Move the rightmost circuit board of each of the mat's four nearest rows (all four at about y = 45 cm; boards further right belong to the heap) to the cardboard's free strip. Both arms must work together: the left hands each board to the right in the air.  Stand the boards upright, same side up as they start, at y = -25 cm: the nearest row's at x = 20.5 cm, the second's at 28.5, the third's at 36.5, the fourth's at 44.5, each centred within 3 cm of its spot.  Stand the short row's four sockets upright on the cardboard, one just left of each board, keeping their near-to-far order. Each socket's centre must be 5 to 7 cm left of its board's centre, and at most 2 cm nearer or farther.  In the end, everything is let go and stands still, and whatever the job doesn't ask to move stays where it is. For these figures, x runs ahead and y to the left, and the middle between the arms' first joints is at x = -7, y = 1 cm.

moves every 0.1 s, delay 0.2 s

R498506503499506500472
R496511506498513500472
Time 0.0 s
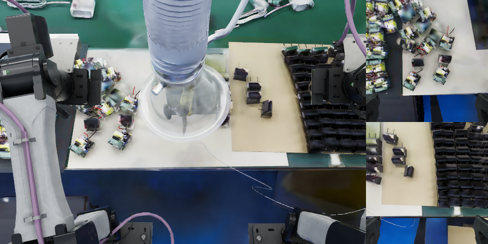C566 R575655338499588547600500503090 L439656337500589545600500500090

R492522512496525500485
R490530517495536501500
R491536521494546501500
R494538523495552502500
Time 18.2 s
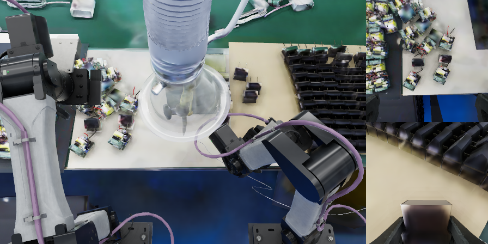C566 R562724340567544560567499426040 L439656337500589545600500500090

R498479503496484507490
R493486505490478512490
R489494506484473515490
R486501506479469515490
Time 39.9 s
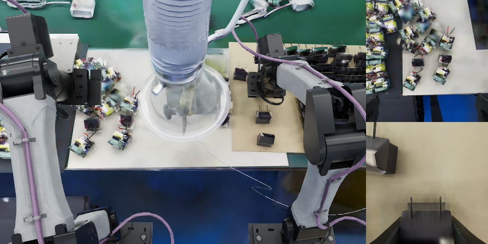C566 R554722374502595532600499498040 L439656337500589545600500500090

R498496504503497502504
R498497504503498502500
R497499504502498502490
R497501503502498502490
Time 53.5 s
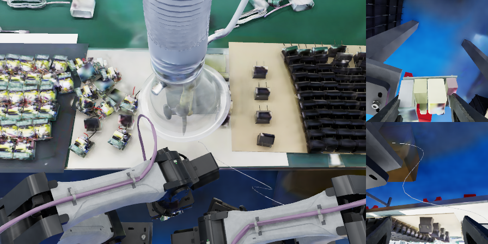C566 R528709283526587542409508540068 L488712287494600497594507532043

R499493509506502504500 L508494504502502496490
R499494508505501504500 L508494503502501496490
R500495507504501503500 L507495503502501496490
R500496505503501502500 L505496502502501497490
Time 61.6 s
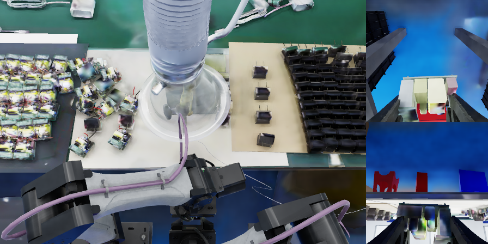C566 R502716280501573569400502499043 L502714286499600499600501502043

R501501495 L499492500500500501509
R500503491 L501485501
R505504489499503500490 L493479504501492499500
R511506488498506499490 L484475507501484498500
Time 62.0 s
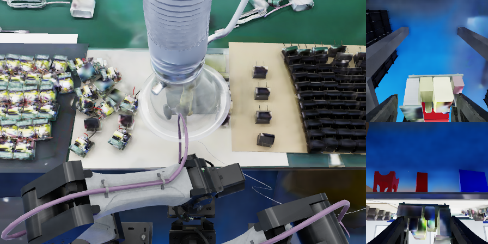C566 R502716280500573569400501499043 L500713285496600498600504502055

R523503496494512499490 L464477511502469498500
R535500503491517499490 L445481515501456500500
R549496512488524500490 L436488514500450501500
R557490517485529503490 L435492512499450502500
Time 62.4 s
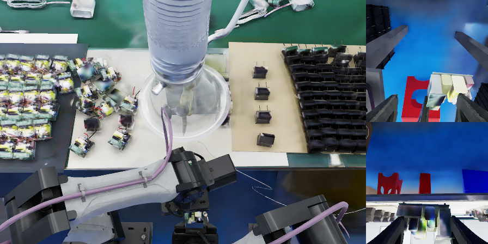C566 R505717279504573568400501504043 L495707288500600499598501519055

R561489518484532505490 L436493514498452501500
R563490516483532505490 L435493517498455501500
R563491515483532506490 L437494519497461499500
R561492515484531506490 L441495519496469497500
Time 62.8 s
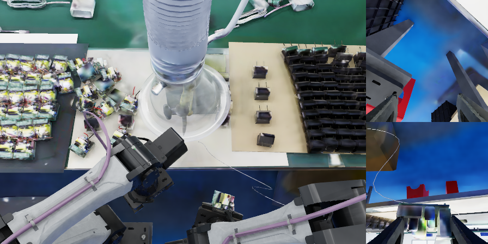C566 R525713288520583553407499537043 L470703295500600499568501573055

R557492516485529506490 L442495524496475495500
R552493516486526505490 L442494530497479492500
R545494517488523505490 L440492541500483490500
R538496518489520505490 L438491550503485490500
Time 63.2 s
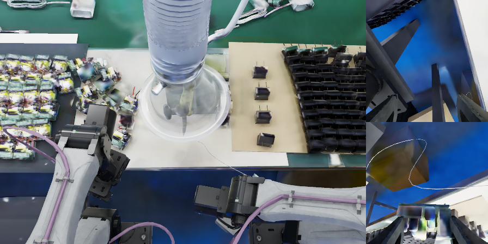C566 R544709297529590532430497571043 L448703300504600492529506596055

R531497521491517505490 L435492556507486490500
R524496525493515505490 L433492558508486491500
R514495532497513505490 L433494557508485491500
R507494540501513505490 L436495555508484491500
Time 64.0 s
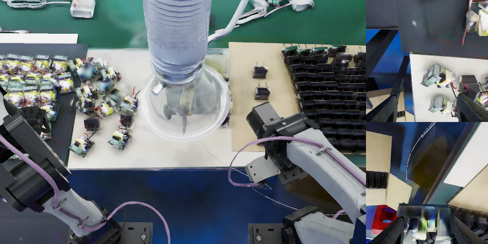C566 R565707314538592504472508596043 L405703328525597498491505599055

R503505556507519497490 L475520538503492495500
R499510551507516497490 L482519526503494496500
R497511539507511498490 L490516513503495498500
R496509531507508498490 L489515511503496499500
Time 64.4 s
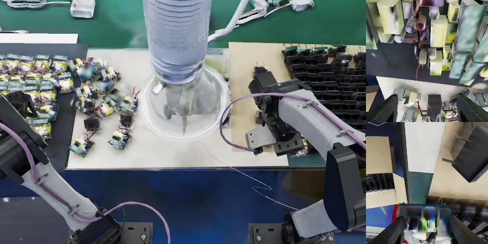C566 R567709328542591497490508599043 L396710339530595500486505599055

R496504521506505499490 L490510510504496500500
R497500517506504500490 L492507510504496500500
R496498514505502501490 L493504509504497500500
R496498512504502501490 L495502508503497500500
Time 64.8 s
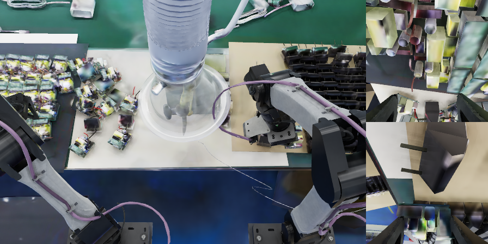C566 R566712334545589496497506600043 L395714340531595499485506599055

R496499511504501501490 L495502508503497500500
R497499511504501501490 L495502508503497500500
R497500508503501501490 L495502507503497500500
R498500506 L496501505
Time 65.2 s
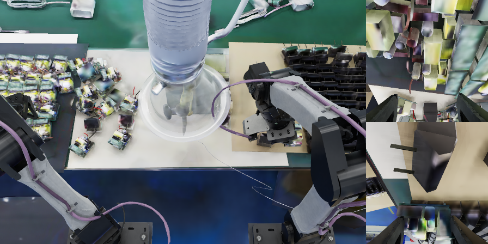C566 R566712336545589497498504600043 L394714340531595501484505599055

R498500504 L497500504
L499499502
hold
hold
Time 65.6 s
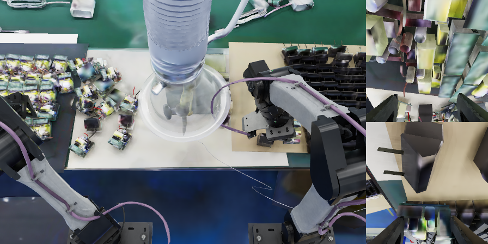C566 R566712337544590498499502600043 L393714342531595504482502598055

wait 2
R500506499 L499501500499503500500
R501511499 L497502500499505500500
R501519499 L497505500499506500500
R501526496 L499507498499506499500
R502526495 L501507496498505499500
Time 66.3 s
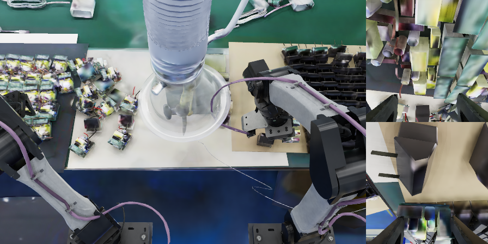C566 R565713338544590500499501600043 L392715343531595504482501598055

R501523496 L501506496499504500500
R501517498 L500505496499504500500
R501515497 L500505496499503501500
R502511496 L500507496499503500500
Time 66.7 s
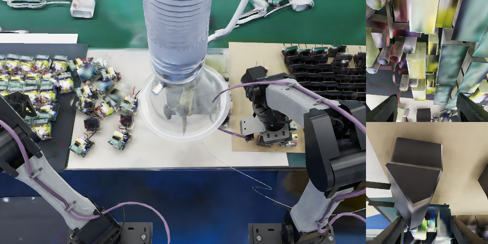C566 R565719338544590499499502600043 L392716343532595503484502599055

R502508494 L500508496499503500500
R502505494 L501511495498503500500
R502505493 L501513495498503500500
R502505493 L502514494498503500500
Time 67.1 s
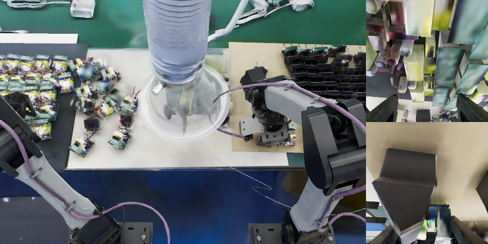C566 R565721339544590500499500600043 L392717343531595504485501599055

R502505492 L503514494498503500500
R502504494 L502511494498503500500
R502503494 L502509495498503500500
R502503494 L502507495498503500500
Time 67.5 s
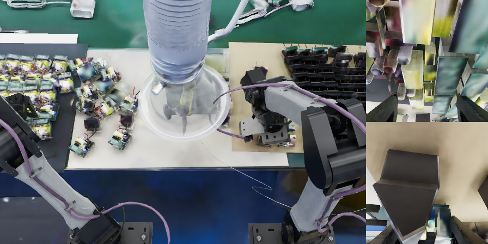C566 R565722339544590500499500600043 L392719343531595504485501599055

R502503494 L502506495
R502503494 L502506495
R502503494 L502506495
R502503494 L502506495
R502503494 L502504496
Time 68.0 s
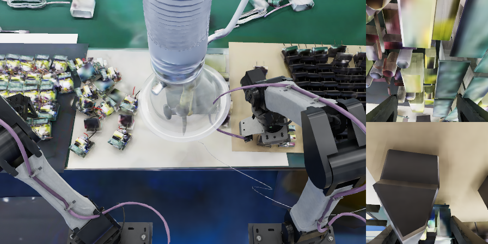C566 R565722339544590500499500600043 L392720343531595503486501599055

R502503495 L501502497
R502503495
R502503494
R502503494
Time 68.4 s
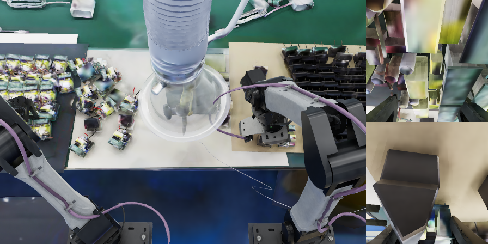C566 R565722339544590500499500600043 L392721342532595502487503599055

R502503494
R502503495498500500514 L501499500500499500478
R502503495498500500511 L501499500500499500478
R502503495498500500508 L501499500500499500488
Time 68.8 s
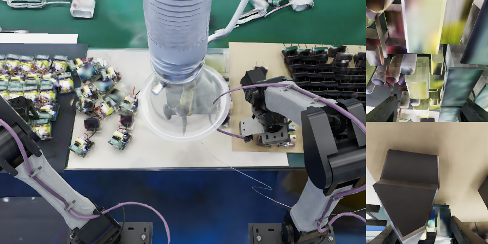C566 R565722338544590500499500600046 L392721342532595502487503599045

L501499500500499500492
L501499500500500500492
L501499499500500500492
R500492500 L501493498
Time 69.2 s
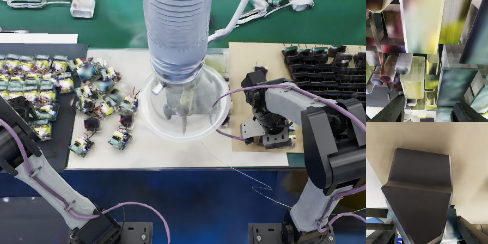C566 R566723337544590499500502600054 L392721342532595502487502599042

R502483500 L502487497
R505467501 L506473493
R507452502 L509459489
R504448495502496502500 L520450477500501501490
R501452485501492502500 L528445467501503503490
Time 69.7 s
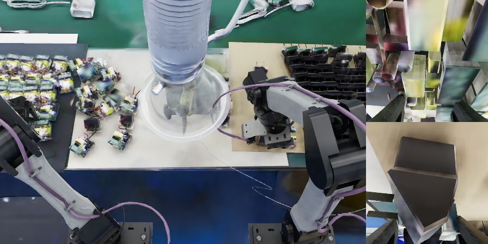C566 R567720337544590497500504600054 L393720342532595501487503599042

R493470462499484504500 L540452458501506504490
R486486446497477506500 L546459455501509505490
R480497435495472507500 L552473456501513507490
R475499438496469507500 L557483460501517509490
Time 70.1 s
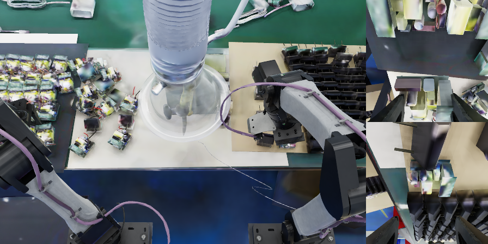C566 R568707330541591504489500599054 L404706329530595500490503599042

R471499447498470506514 L562490462502521511490
R469500450498471503514 L561493464504523513490
R465500453499472500508 L560495464506523513490
R463501454500473498500 L560496465506523513490
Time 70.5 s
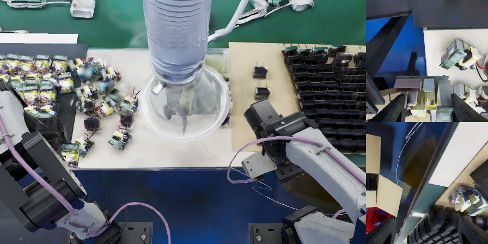C566 R561707313534593514460501592064 L424703316524597494507505600042

R459500455503474496500 L561499467506524511490
R457499456505476494500 L562501468505524510490
R450498459510475493500 L559503469504524507490
R442496463514474493500 L556504472503522506490
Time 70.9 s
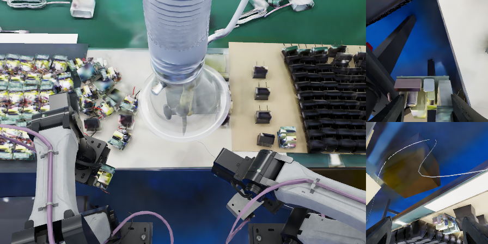C566 R546708298528592526426503568068 L447703304510599494540501592042

R430493467518472497500 L557507476503524505490
R425491470520471500500 L560509478504526504490
R427491473520471502500 L566511483505531501490
R429491475520470504500 L571513487506535499490
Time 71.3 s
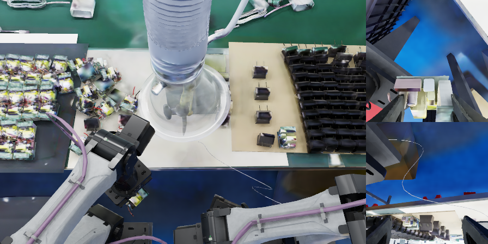C566 R524710282524584549406509532068 L470706292500600494577504563042

R443491482516476504500 L573513492505538496490
R456491488513481504500 L576510497505540493490
R473491496509488504500 L568503503505533490490
R484491500506492503500 L556500504505528490490
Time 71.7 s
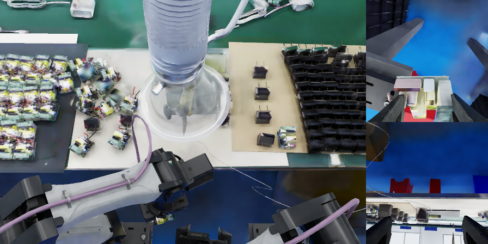C566 R508710274509577564400505508068 L485712285490599493595511529042

R491492500504495503500 L536496504504518491490
R493492500503496502500 L523494505503511493490
R493493499502497502500 L516492505503506494490
R494493499502497502500 L514492505502504495490
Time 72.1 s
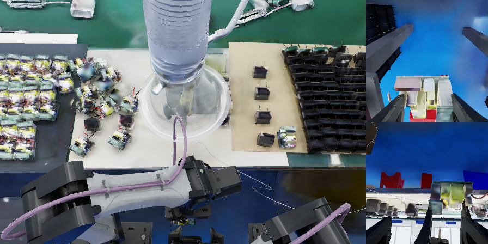C566 R504709273504574568400504503068 L498715284494600497600506505042

R494494499502498502500 L513492505502503496490
R497496499 L513492505502502496490
R499497500 L511493504502501496490
L506497502
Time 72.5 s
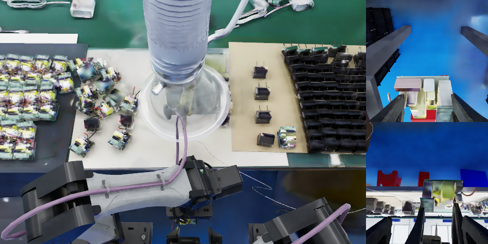C566 R503708273502573569400502500068 L499714285496600497600504502042

L502499501
hold
hold
R500505506
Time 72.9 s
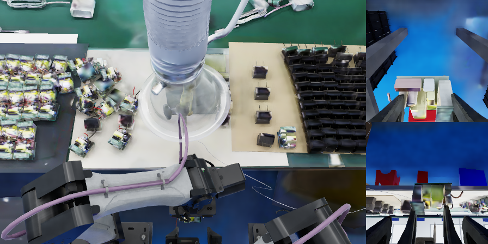C566 R502708273501572569400502500068 L501713286498600499600502502042

R498512512
R498519518
R498525523
R498524519
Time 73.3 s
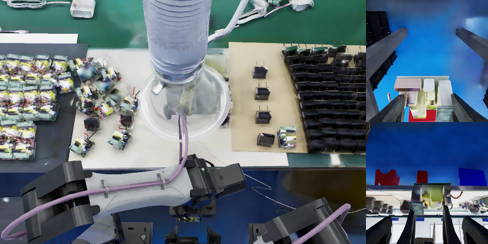C566 R502709274501572569400502500068 L501713286498600499600502502042

R496520514
R496514507
R498511505
R500509503
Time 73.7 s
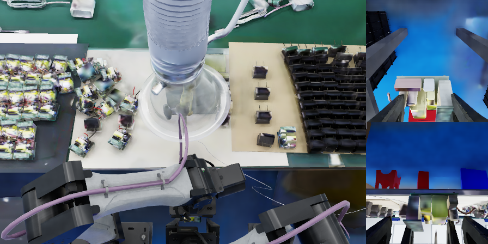C566 R502713279502572569400502500068 L501713286498600499600502502042

R501508503
R502507504
R502507504
R502506503
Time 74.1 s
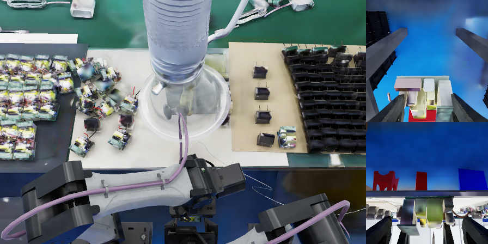C566 R501714280500572569400501499068 L501713286498600499600502502042

R501504502
hold
hold
hold
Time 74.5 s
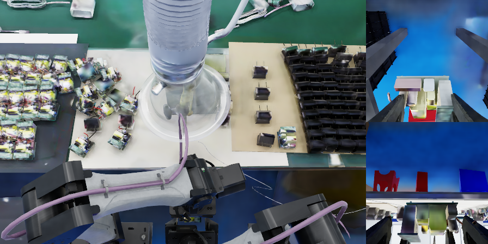C566 R502716280501572569400502499068 L501713286498600499600502502042

hold
R501500500500500500464
R501500500500500500465
R500500500500500500481
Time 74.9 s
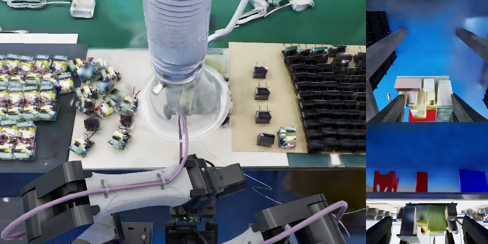C566 R501716281501572569400502499052 L501713286498600499600502502042

R501500499499500500488
R501500499499500500488
R501500499499500500488
hold
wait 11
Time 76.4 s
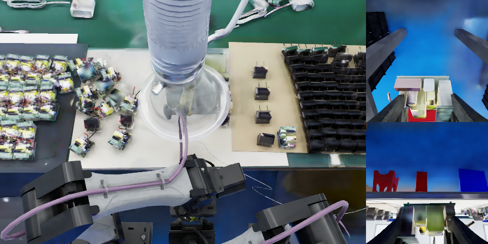C566 R502716281500572569400501499044 L502713286499600499600501502042

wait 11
L499500500500500501514
L499500499500500501510
R500501496 L499493500500500501507
R499502493 L502486501
R504503492501503500490 L492481503501493499500
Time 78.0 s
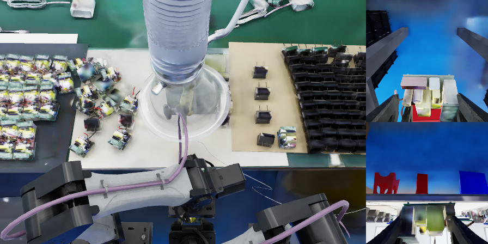C566 R502716280501573568400502499044 L501713285497600499600503502052

R509503491500505500490 L483480506501485499500
R520500499498511500490 L463484510501470499500
R529496508496515500490 L448489515500458500500
R544492517493522501490 L439496515500452501500
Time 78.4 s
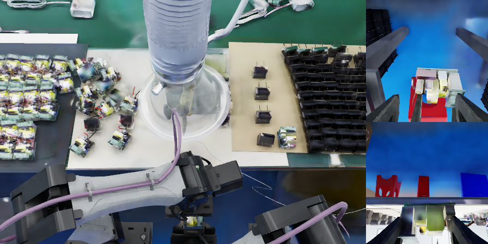C566 R503718278502575566400502502044 L498707286499600499600501507052

R553487522491527503490 L437499513499451503500
R558485524489530504490 L441500515498454503500
R560486522488531504490 L441500520498457503500
R561488522488531505490 L441501526498461502500
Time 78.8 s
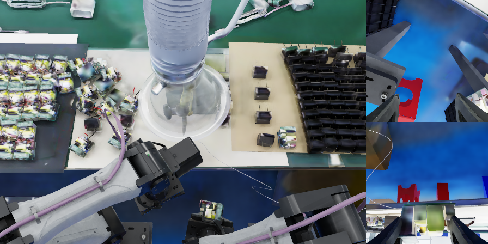C566 R518715284516582555404501527044 L478702292501600500582499558052

R561488521489530505490 L441502530498467502500
R559489522490529505490 L444503537498475501500
R557489523491526504490 L447501544499481500500
R551490523492523503490 L449499556501486499500
